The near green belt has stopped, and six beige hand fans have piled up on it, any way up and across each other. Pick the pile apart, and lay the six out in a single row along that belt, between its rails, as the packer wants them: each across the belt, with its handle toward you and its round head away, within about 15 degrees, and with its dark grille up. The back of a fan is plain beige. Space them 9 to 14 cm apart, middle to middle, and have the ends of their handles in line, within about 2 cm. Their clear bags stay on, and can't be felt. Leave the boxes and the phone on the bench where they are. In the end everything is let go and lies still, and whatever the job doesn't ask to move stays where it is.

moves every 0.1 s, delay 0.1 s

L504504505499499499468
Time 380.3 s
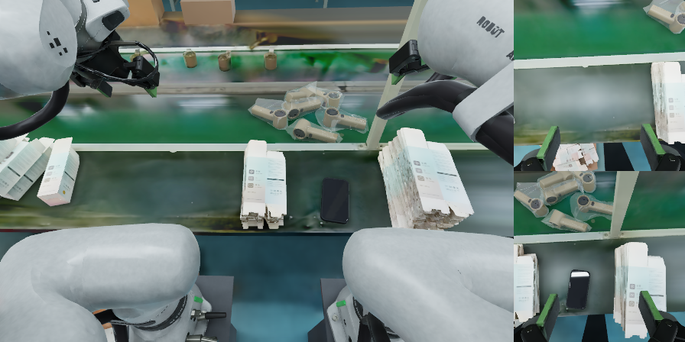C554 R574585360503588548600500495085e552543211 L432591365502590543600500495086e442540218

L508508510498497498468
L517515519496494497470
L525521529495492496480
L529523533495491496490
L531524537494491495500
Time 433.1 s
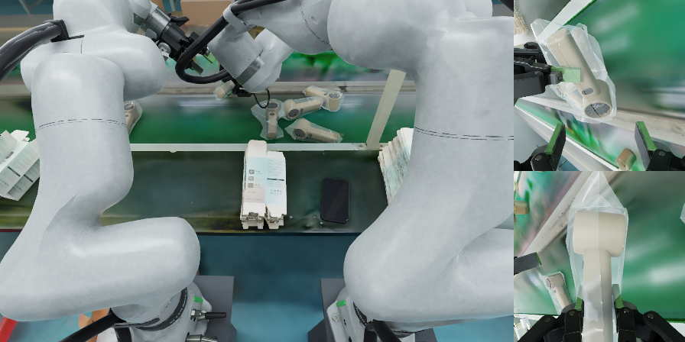C554 R468647444446573542563568462028e545543333 L455637460570570487436570532076e428569353

R492498496504497502490
R493498496504497502490
R493498496504498502490
R493497497504498502490
R493498497504498501490
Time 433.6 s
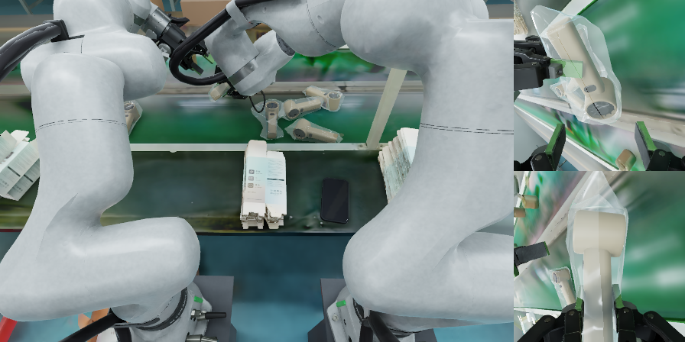C554 R464646442443569544560572466028e548545335 L455638460570570487436570532076e428569353

R495498498503498501490
R498499499
R500499499
R501498500
R501498500 L499502501
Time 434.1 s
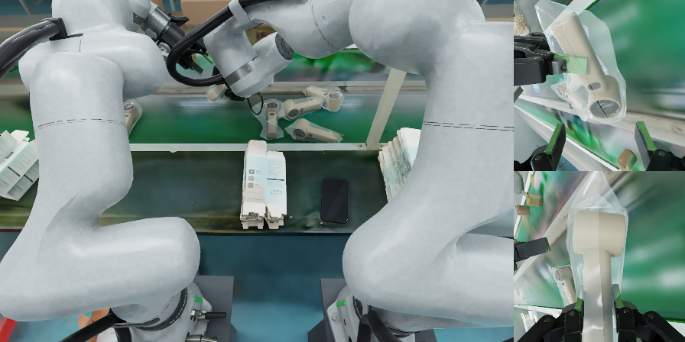C554 R462646441441567545559574468028e551547337 L455637460570570487436570532076e428568353

R501498500 L499502502
R501497500 L499502502
R501497501
R500498501
R500498501
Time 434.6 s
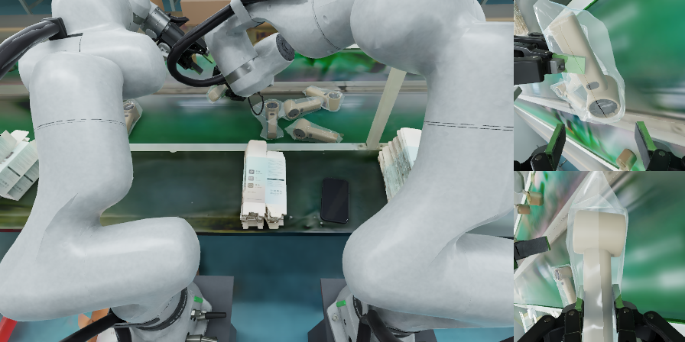C554 R462646441441567545560574469028e551547337 L455637460570570487436570532076e428568353

R500498501
R500498501
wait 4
L504506500499501501500
L508511500498501502500
L515519499497501503500
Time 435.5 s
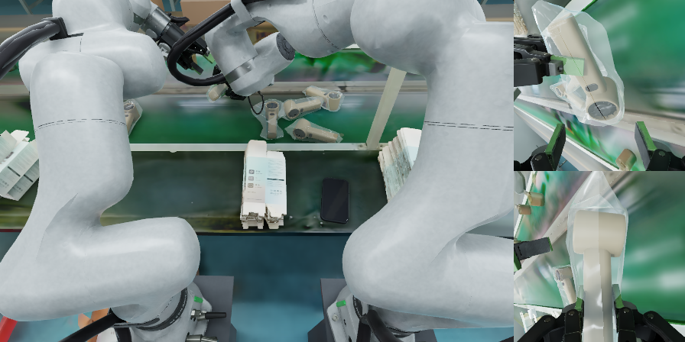C554 R462646442441567546560574470028e551547337 L455638460570570487436570532076e428568353

L520525499496501504500
L525531497496500503500
L528533496497499502500
L524529495497498501500
L519523494
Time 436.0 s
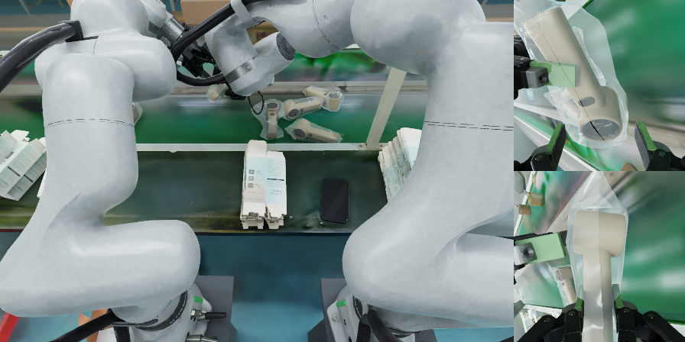C554 R462646442441567546560574470028e551547337 L464647459567572484435569532076e432570354

L512514495
L508507497
L504502498
L503498499
L502497499499499499460
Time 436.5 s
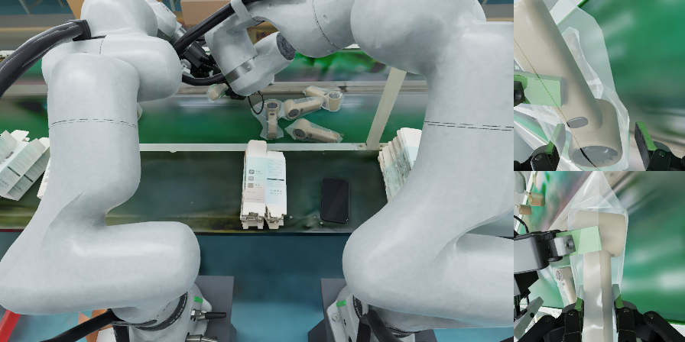C554 R462646442441567546560574470028e551546337 L467653458567573483434568531076e434570355

L502497499500499499460
L502497499500499499460
L502497499499499499460
L502497499499499499460
R499498499 L502498499499499499460
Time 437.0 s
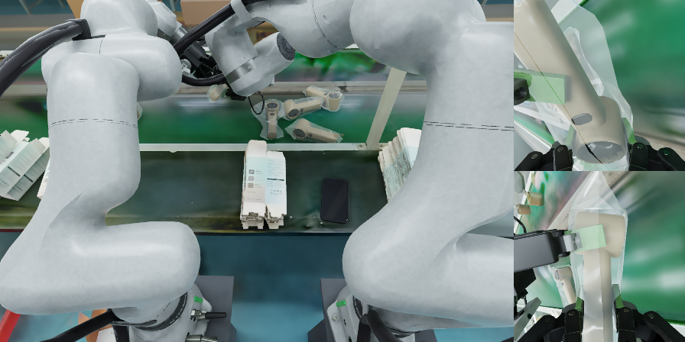C554 R463646441441567545560574469028e551546337 L467652458567573483434568531047e434570355

R499498499 L502498499499499499460
R499498499 L502498499499499499460
R499498499 L502498499
L502499499
L502499499
L502499499
R499499500500500500523 L502499500
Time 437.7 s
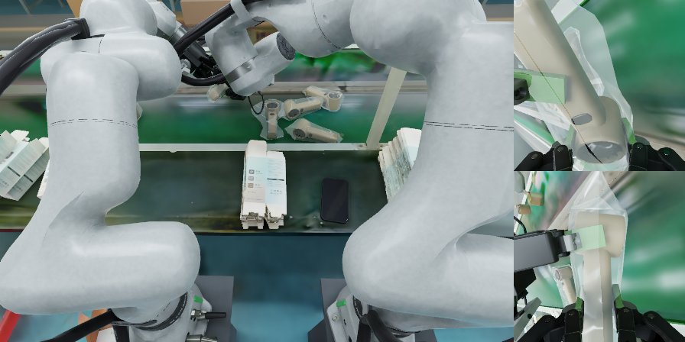C554 R462646441441567545560574470028e551546337 L467652458567573483434568531047e434570354

R499500500500500500523 L502499500
R499500500500500500523 L502499500
R499500500500500500515
R501504500499501500506 L499498502
R502506500 L497498503
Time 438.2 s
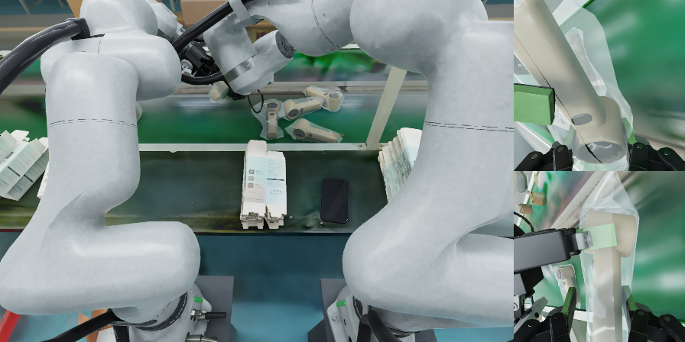C554 R462644441441566546560574470051e550546336 L468653457568572482434569529047e434569354

R502506500 L497498503
R502506500 L498498503
R502506500 L498498502
R501505500 L499498502
R500504500 L499499502
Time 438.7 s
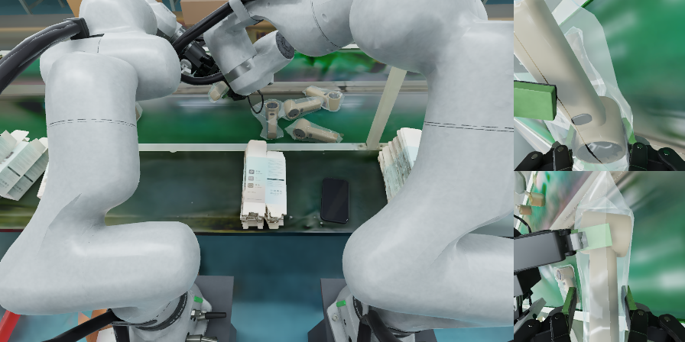C554 R462645441441567546560574469050e550546336 L468652457568572483434569529047e434569354

R499502500
R503498498
R507493495
R516483489 L498502500
R525473483 L497502500
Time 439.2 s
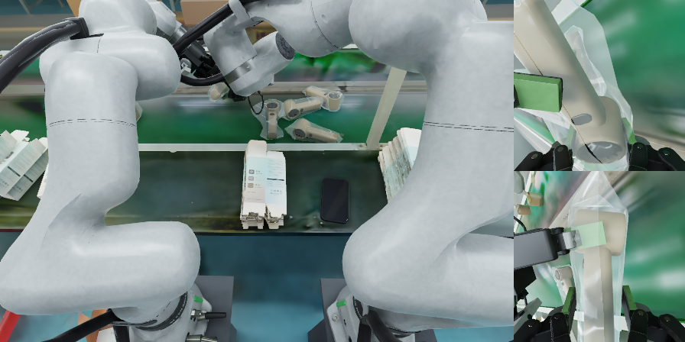C554 R463645441441567545560574469050e551545336 L468652458568572483434569530047e434569354

R525472482 L497502500
R534473483496502500500 L488503500502500503490
R540478484492503499500 L479505500504500505490
R547488491487508498523 L468507499506500509490
R552494498484511497523 L460507496507501511490
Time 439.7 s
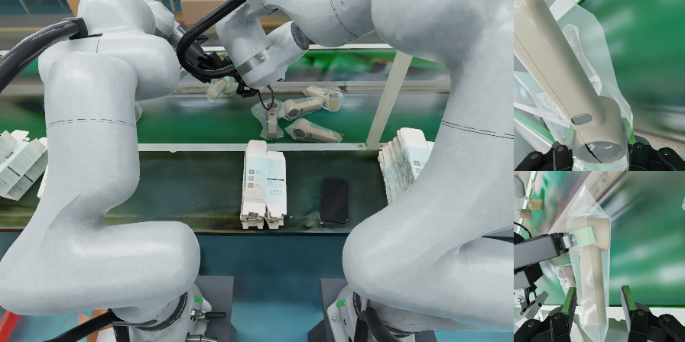C554 R472639439442568544558573463051e554538330 L465652459567573486432567530047e434569354

R540497499487509497521 L466505492506501510490
R536500501487510497512 L465504489506501510490
R536504502486511498500 L463505488506501511490
R530505502488509498500 L469505487504502510490
R533505505487511498500 L466506486505502511490
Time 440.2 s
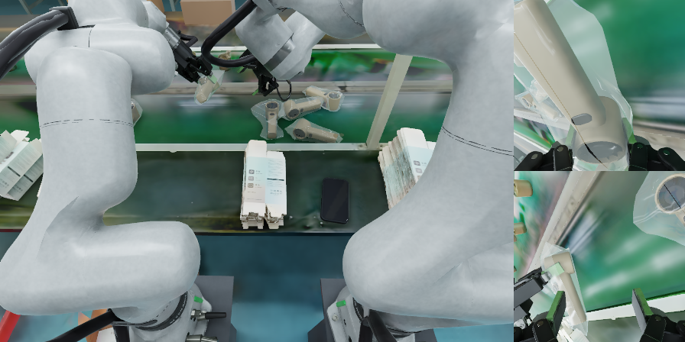C554 R489640441449577538552563443073e551533324 L452654461559581493425557534047e433564352

R534505508486512497500 L463506487506502512490
R526503508488510498500 L469505488505502510490
R528503511488511498500 L467505487505501511490
R531505512487512498500 L465505487505501512490
R525505511489510498500 L471505487504502510490
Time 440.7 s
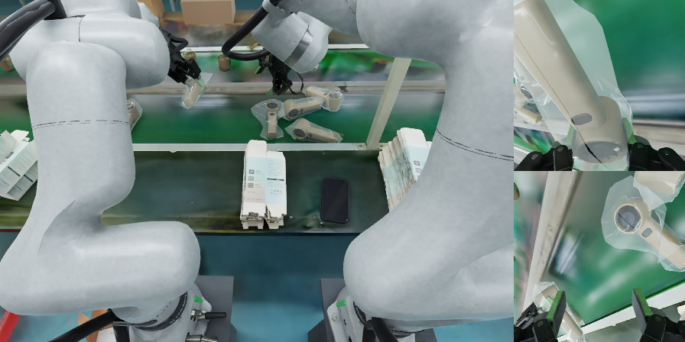C554 R502643443457584532543550425073e551533324 L440656461550587500419546537047e432559350

R529507513489511497500 L468505487505502511490
R531510516488512497500 L465505487505502512490
R524510515490510497500 L470504488505502511490
R527513518489511497500 L468504487505502511490
R530515519488513496500 L466504487505502512490
